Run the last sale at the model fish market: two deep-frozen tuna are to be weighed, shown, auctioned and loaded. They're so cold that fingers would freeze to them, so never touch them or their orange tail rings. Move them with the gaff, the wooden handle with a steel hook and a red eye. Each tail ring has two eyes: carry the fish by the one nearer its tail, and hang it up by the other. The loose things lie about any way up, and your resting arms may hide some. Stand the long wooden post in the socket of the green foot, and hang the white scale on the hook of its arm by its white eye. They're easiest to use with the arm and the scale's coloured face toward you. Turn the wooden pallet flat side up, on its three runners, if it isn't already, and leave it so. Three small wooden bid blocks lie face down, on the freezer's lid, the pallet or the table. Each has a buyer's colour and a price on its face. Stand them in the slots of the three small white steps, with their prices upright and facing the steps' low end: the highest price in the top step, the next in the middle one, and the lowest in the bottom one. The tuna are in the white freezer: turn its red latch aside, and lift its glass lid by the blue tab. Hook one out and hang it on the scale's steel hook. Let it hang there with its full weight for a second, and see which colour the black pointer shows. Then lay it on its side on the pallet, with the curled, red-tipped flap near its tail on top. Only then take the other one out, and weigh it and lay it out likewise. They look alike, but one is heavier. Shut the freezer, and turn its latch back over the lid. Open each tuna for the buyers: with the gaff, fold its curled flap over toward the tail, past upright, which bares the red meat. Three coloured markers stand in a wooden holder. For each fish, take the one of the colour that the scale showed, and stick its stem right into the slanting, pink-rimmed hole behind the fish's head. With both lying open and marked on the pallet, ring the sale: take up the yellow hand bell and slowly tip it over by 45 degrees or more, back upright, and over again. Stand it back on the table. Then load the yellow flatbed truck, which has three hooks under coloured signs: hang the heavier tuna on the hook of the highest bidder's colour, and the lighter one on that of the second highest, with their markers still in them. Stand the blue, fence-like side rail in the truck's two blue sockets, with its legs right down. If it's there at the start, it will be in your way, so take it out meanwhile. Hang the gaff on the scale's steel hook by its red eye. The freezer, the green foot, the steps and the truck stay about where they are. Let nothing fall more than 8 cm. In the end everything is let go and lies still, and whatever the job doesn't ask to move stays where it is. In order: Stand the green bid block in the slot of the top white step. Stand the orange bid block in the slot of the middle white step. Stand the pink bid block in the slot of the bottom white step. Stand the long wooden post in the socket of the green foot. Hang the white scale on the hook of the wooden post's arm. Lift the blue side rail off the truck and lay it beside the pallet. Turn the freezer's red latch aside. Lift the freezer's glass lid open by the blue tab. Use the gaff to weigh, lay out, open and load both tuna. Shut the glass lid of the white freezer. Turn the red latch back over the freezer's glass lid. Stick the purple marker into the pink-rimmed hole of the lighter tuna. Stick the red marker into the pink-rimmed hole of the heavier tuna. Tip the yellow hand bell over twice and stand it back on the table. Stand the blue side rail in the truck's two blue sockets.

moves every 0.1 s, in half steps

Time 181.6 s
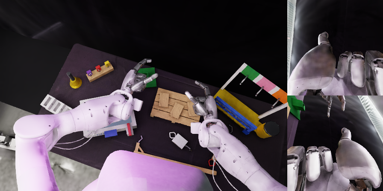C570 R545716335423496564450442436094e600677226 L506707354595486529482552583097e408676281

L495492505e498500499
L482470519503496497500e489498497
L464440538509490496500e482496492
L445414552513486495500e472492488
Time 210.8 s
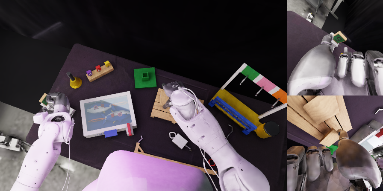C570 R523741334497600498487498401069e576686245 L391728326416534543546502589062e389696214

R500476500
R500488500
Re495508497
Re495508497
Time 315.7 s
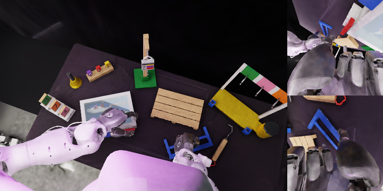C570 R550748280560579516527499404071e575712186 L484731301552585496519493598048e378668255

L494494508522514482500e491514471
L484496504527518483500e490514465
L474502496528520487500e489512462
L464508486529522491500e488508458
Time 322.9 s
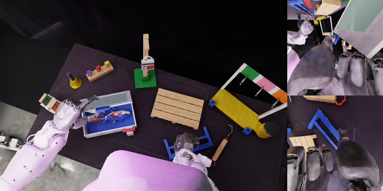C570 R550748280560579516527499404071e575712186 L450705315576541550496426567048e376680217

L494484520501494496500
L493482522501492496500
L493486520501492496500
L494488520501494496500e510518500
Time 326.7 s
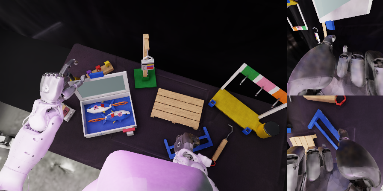C570 R550748280560579516527499404071e575712186 L434688345557534575466427559048e381687227

L454490540e469450540
L424470561e461424559
L436464550e472436546
L474482521e490472519
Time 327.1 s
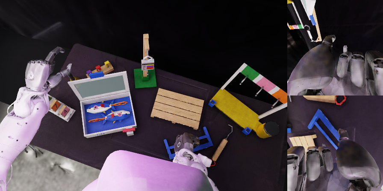C570 R550748280560579516527499404071e575712186 L422683355557534575467427559048e375676235

L497496503
hold
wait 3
R504500501e501498496
R516502498502494500500e504496483
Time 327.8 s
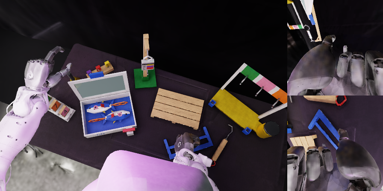C570 R551748280560579517528500404071e575712185 L422683355557534575467427559048e375675235

R529504493503488497500e506490464
R540504488505484495500e509486451
R548504484509480494500e511480442
R551500482508476492500e512474438
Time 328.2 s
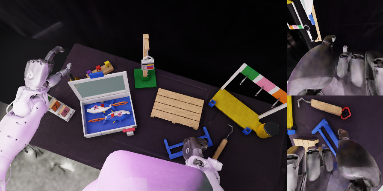C570 R561748278559575529541503409071e577708174 L422683355557534575467427559048e375675235

R548496478506474490500e513470441
R543494475505472488500e514466445
R537492475505472488500e513466450
R527490477503476489500e511470458
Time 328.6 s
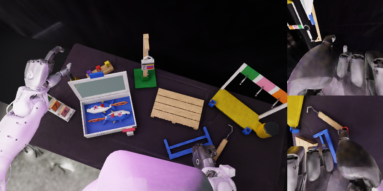C570 R569747273558569543557503418071e579702164 L422683355557534575467427559048e375675235

R518492481502482491500e508476471
R510496489501488496500e505486485
R503498497e503494495
hold
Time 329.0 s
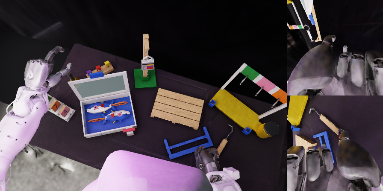C570 R572746271556566549565501424071e581698160 L422683355557534575467427559048e375675235

hold
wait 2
R504504499500496500500e501496498
R515516494500488500500e508488490
R524528488500478500500e513478485
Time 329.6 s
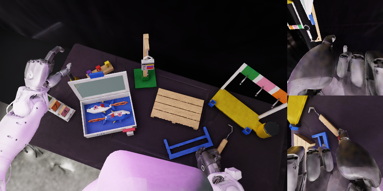C570 R574747271554566552568502427071e581697159 L422683355557534575467427559048e375675235

R526530481502474500500e517472484
R524524480502476501500e515474484
R515514486500484502500e510484491
R505506495e504494499
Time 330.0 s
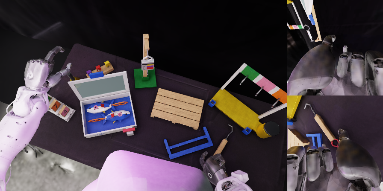C570 R579752267544566561580503440071e584692156 L422683355557534575467427559048e375675235

hold
hold
hold
hold
R503502503500500500465
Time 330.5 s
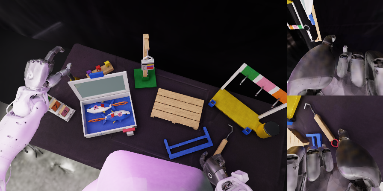C570 R579753267544566561580503440061e584692156 L422683355557534575467427559048e375675235

R504504507500500500465
R504506507500500500490
R504506507e515496513
R507510513e517498519
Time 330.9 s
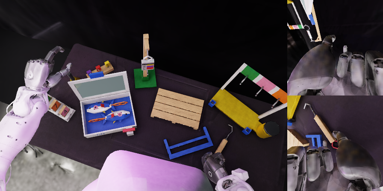C570 R580754269544566561580503440036e586692158 L422683355557534575467427559048e375675235

R512516516
R507510513
R504506509
R506508509
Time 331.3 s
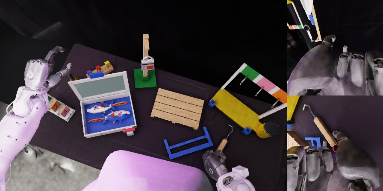C570 R581756271544566561580503440036e587694161 L422683355557534575467427559048e375675235

R503508505500500500484
R500506500500500500484
R500502500500500500473e509494502
R500500500500500500480e509494504
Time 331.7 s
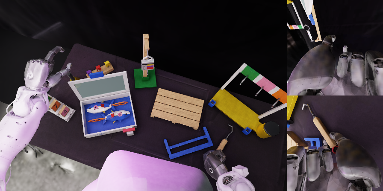C570 R582757272544566561580503440018e587694162 L422683355557534575467427559048e375675235

R502500500500502500486
R500500500500502500486
R500500500500500500486
hold
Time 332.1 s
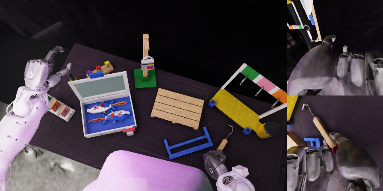C570 R582757272544566561580503439018e587694162 L422683355557534575467427559048e375675235

hold
R500488500
R500476500
R500474500
R500474500
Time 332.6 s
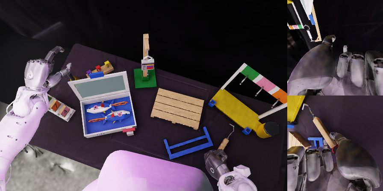C570 R582752272544566561580503439018e589692161 L422683355557534575467427559048e375675235

R500472500
R502472500
R502478500e517480502
R500490500e515486503
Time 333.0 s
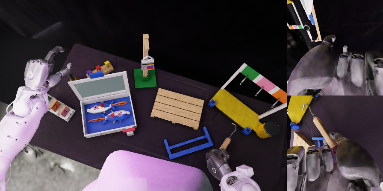C570 R582747272544566561579503439018e591689161 L422683355557534575467427559048e375675235

hold
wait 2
Re500500500
R500500502500500498490e500502502
R501500504503498495490e499502502
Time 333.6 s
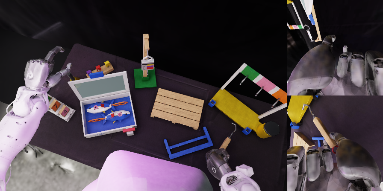C570 R582747272545565561580502440018e591689161 L422683355557534575467427559048e375675235

R500498508504496493490e499504502
R498500511504494491490e497506505
R501498512505494488490e497508505
R499496515507494486490e497508505
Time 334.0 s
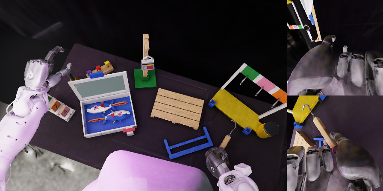C570 R582747274547560565582499442018e591690162 L422683355557534575467427559048e375675235

R496496519508492484490e496510507
R495494522510490483490e496512509
R493492522510488481490e496512509
R491492523511488479490e494512510
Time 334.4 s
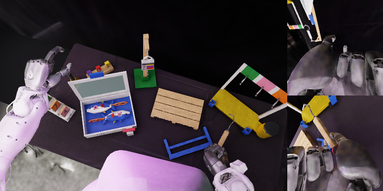C570 R581745280549547574586490449018e590693164 L422683355557534575467427559048e375675235

R490490525513488478490e495514512
R486488528513486476490e495514514
R482486529512484474490e495514515
R478484530514482474490e494516516
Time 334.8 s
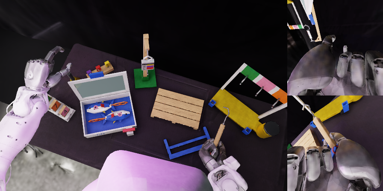C570 R578742286547529583588478458018e589696167 L422683355557534575467427559048e375675235

R473482531516482473490e494516516
R469480532516480472490e494516518
R467478533515478470490e493516520
R460478532515478470490e493516520
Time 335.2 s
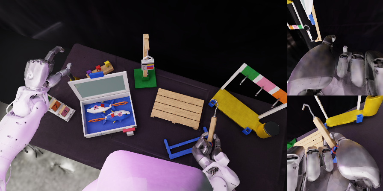C570 R571738293537509592587463468018e587699170 L422683355557534575467427559048e375675235

R456478531517478469490e493516522
R451476528517478469490e493516522
R447476527517476467490e493514522
R443476528519474467490e493514524
